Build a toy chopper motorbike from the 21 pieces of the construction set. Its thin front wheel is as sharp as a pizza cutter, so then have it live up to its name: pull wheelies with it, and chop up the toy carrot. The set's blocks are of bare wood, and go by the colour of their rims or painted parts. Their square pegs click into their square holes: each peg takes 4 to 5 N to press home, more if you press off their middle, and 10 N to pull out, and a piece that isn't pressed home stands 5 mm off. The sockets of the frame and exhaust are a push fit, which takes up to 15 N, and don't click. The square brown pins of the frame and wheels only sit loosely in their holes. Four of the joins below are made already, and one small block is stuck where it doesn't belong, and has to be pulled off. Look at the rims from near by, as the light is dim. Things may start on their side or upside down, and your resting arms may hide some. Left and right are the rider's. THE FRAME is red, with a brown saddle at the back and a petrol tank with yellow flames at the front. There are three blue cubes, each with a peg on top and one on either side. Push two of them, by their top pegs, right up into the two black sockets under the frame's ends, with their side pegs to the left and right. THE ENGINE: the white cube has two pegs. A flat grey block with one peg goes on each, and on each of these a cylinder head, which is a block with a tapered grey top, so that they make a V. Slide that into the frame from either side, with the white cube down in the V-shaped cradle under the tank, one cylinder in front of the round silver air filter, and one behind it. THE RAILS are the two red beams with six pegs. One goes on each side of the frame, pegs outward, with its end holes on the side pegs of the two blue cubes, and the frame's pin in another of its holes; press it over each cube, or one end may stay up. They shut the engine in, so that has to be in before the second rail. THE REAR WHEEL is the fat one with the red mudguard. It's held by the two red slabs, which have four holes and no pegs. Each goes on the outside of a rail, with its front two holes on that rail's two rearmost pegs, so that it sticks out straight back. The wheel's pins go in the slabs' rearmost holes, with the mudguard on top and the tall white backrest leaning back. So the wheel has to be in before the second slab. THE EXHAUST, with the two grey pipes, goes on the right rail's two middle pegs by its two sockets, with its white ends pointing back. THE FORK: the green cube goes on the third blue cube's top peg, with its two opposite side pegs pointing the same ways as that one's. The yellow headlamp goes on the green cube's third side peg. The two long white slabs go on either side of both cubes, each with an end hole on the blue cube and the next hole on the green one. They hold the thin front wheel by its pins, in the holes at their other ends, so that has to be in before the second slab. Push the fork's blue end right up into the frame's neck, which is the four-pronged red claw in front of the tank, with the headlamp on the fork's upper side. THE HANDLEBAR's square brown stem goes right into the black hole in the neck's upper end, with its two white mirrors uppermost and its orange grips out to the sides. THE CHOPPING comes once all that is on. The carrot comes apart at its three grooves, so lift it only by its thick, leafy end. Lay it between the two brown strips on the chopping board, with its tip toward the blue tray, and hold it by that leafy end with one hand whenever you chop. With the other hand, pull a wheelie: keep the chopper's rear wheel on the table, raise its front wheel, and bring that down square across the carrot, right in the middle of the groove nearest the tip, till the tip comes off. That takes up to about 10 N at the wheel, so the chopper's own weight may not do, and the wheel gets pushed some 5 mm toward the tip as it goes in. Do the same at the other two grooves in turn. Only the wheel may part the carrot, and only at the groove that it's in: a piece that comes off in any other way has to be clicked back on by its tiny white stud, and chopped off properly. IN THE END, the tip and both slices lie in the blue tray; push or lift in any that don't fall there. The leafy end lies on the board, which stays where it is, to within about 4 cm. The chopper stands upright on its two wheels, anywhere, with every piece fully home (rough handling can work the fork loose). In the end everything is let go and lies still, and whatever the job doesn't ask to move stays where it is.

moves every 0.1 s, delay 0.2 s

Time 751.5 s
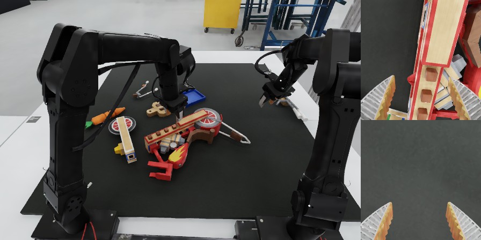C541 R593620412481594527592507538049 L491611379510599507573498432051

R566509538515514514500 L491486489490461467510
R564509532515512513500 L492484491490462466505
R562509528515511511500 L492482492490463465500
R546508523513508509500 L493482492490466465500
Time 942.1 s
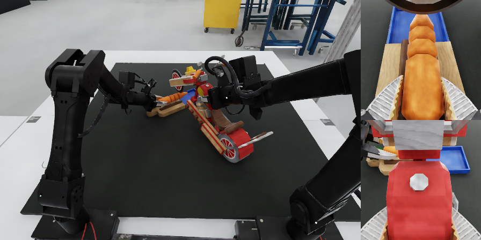C541 R525601396455552573585499553042 L481631431577544546551500414034

R498504502498500498490 L498509503498496502490
R498504502498500498490 L498507503498496501490
R498504502497500498490 L498504503499496501490
R499504502497500498490 L498503504499496501490
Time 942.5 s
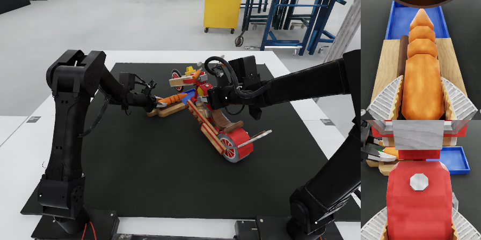C541 R525601396456552573585499552042 L481633430577544546551499414034

R499503502497500498490 L498504503499496502490
R498501502 L498504503498496502490
R498501502 L498504503498496502490
R499501502 L498504503498496502490
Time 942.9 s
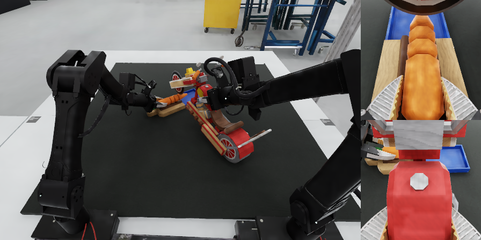C541 R525602396456553573585499552042 L481633431577544546551500414034

L498504503498496502490
L498504503498496502490
L499504502498496501490
L500504501498497501490
L500503500
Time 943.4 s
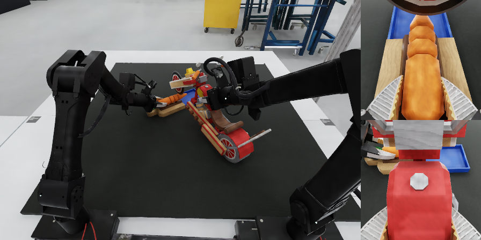C541 R525602396456553572585499552042 L481633431576545547553500415034

L499502499
R499498499 L499502499
R499497500 L499502499
R499496500 L500502499
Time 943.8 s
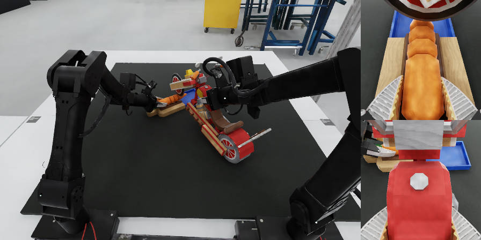C541 R525603397457556571585499552042 L481633432575546548554500416034

R499495501 L500502499
R499495501 L499502499
R499495501 L500502499
R499495501 L500502499
R499495501 L500502499
R499495501 L499502499
R499495501 L500502499
R499495501 L500502499
R499495501 L500502499
R500495502
R500495501
R500496501
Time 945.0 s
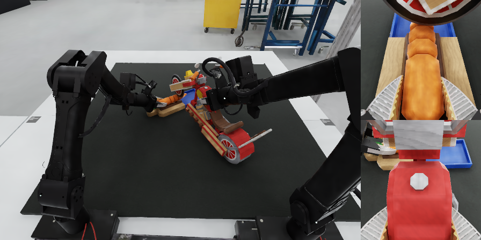C541 R524603396457556571585499552042 L481633432575546548554500416034

R501497501
R501497501 L499501499
R501497501 L499501499
R501497501 L499501499
R501497501
R501503499499500499490 L500502498
R501509497497500498490 L500502498
R502514496495500497490 L500502498
R502517495494500497490 L500502498
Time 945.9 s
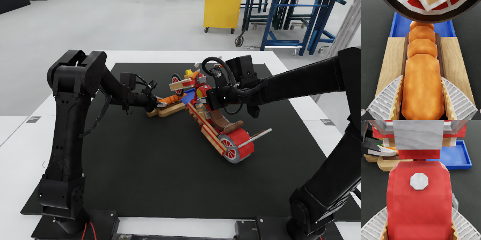C541 R524603396457556571585499552042 L481633432575546548554500416034

R503520494493500496490 L500502498
R503523493492500496490 L500502498
R503527491491500495490 L500502498
R504531489489500495490 L500502498
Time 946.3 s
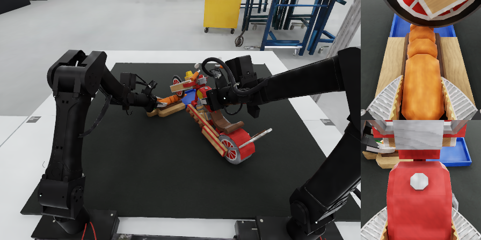C541 R525604396458558570585499552042 L481633432575546548554500416034

R504531489489500495490 L500502498
R505534487488500494490 L499502499
R506536485487500494490
R506538484486500493490 L499502499
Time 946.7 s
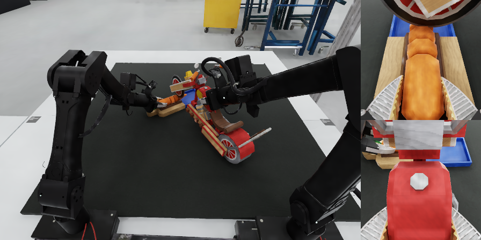C541 R524604397458558570585499552042 L481634432575546548554500416034

R507540483485500493490
R507542481484500493490
R508545479483500492490
R509545479483500492490 L499502499
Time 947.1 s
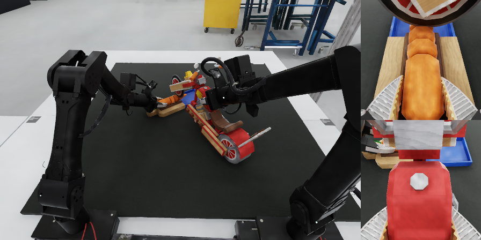C541 R524604397458558570585499552042 L481634432575546548554500416034

R508544479484500492490
R509544479484500492490
R509544479484500492490
R509544479484500492490
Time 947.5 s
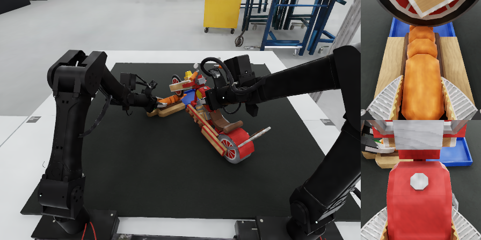C541 R524605397458559569585499552042 L481634431575546548554500416034

R509544479484500492490
R509544479484500492490
R509543479484500493490
R509542478484500493490
R509542478484500493490
R510542478484500493490
R510542478484500493490
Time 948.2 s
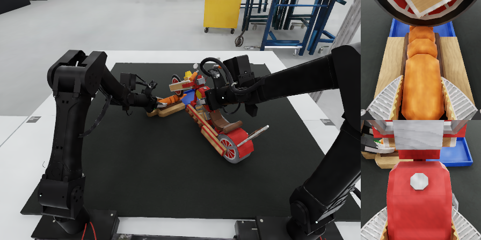C541 R524605398458559569585499552042 L481634431575546548554500416034

R509542478484500493490
R509542478484500493490
R510542478484500493490
R510542478484500493490
R510542478484500493490
R510542478484500493490
R510542478484500493490
R509541478484500493490
R510543477483500492490
R511546476482500492490
R511547475482500492490
R512550473481500491490
R513553472480500490490
R514554471479500490490
R514555470478500490490
R515558468478500489490
R515559467477500489490
R517561465476500489490
R517564464475501488490
R517564464475501488490
R517563464475501488490
R518563463475501488490
R518563463475501488490
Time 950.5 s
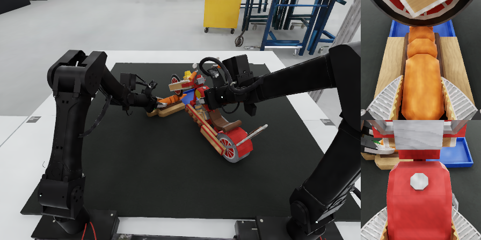C541 R523605398458559569585499552042 L481634431575546548554500416034

R518563463475501488490
R518563463475501488490
R518563463475501488490
R518563463475501488490
R518564463475501488490
R518563463475501488490
R518563463475501488490
R518563463475501488490
R518563463475501488490
R500500500500500500490
hold
R501503499
R501504498
R501505497497500499490
R502509496496500498490
R503512494494500497490
R504515492493500497490
R506518490491500496490
R507521488490500495490
R508525486488500495490
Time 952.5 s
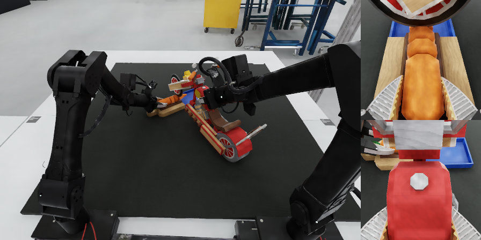C541 R523605399458559569585499552042 L481634431575546548554500416034

R509527484487500494490
R510530482486501493490
R511533480484501493490
R512535479483501492490
R512537478482501492490
R513540476481501491490
R515542474479501490490
R516545472478501490490
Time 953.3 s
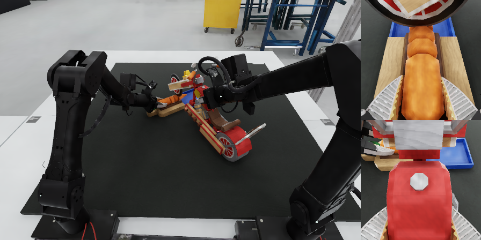C541 R523605399458559569585499552042 L481634431575546548554500416034

R517548470477501489490
R518551467476501489490
R519554465475501488490
R520557463474501488490
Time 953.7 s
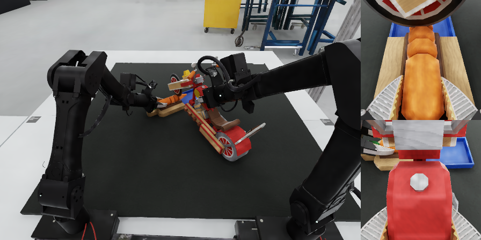C541 R522605400459560569585499552042 L481634431575546548554500416034

R521561462472501487490
R522562461473501487490
R522563459473501487490
R523565457473501487490
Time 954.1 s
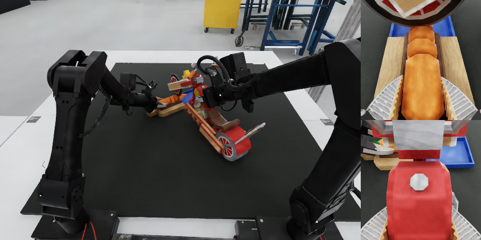C541 R522605400459560568585499552042 L481634431575546548554500416034

R524566456473501487490
R524568456473501487490
R524569455473501487490
R525570454473501487490
R525571454473501487490
R525572453473501487490
R525572453473501487490
R525573453473501487490
R525573453472501487490
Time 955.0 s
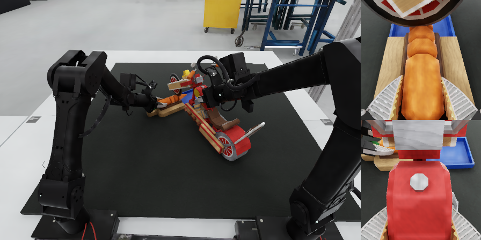C541 R522605400459560569585499552042 L481634431575546548554500416034

R526574452472501487490
R500500500500500500490
hold
R502504498
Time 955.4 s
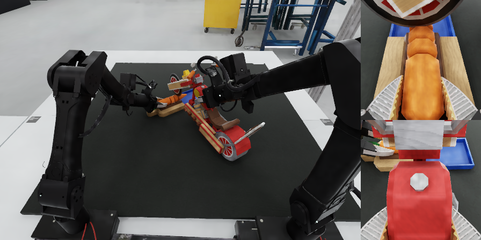C541 R522605400459559569585499552042 L481634431575546548554500416034

R502504498
R499492502502500501490
R497481506506500502490
R496472508508500504490
R495463511510500505490
R494457512512500505490
R493451513513500506490
R494451512513500506490
R494450512513500506490
R495451511512500506490
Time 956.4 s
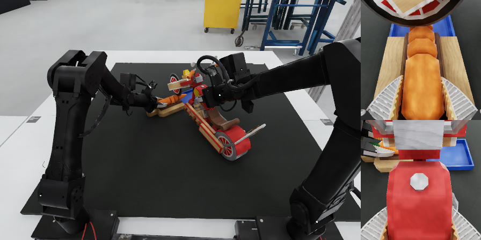C541 R522604400459559569585499552042 L481634431575546548554500416034

R495451511512500506490
R497454508512500506490
R499457506512500506490
R501460503512500506490 L500499500
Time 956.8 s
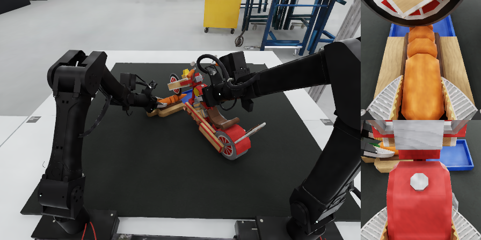C541 R522604400459560569585499552042 L481634431575546548554500416034

R502463501512501507490 L500497500
R504465498512501507490 L501497501
R505467496513501507490 L502497502
R506467495512501507490 L503497503
R506469496512502507490 L504497503
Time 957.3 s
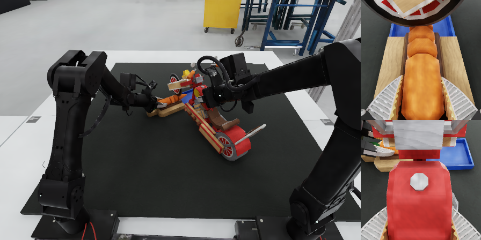C541 R522604399459559569585499552042 L481634431575546548554500416034

R506472497511502507490 L505497504
R506474497511502507490 L506497505
R505474499510502507490 L506497505
R504476500509502506490 L506498505
